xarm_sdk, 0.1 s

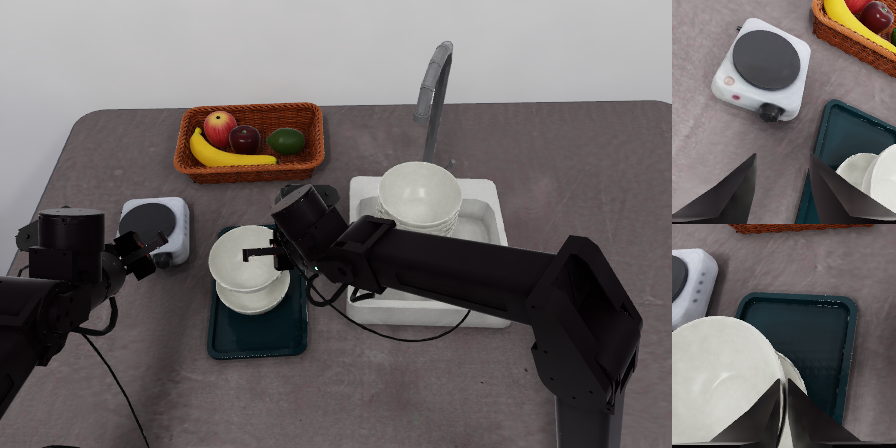R 369 71 128, 60 40 -69, 27 -92 -30, 4. L 311 287 182, 73 4 -68, 33 -89 30, 31. Camera -116 4 781, 63 -2 -78, -3 -100 -1
right.set_servo_cartesian([368.6, 70.8, 127.6, -156.6, -41.3, 0.2])
right.set_gripper_position(38)
left.set_servo_cartesian([311.0, 286.5, 182.4, 156.2, -41.7, 36.6])
left.set_gripper_position(292)

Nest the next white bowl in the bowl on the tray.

right.set_servo_cartesian([368.6, 71.2, 125.5, -156.7, -41.3, 0.2])
right.set_gripper_position(0)
left.set_servo_cartesian([311.0, 286.7, 182.4, 156.2, -41.7, 36.6])
